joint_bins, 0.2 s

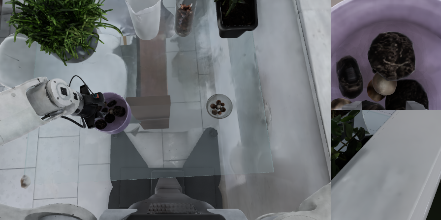R joints -13 -28 61 -45 10 37 80, 563 -500 409, 72 41 -56, 50 -87 1, 79. L joints 134 27 -103 -115 -55 23 -29, 332 248 91, 9 -30 -95, -96 -26 -1, 29. Camera 157 12 855, 22 0 -97, 0 -100 0

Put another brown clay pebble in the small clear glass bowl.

128 128 128 128 128 128 128 255 136 131 124 130 126 126 133 95
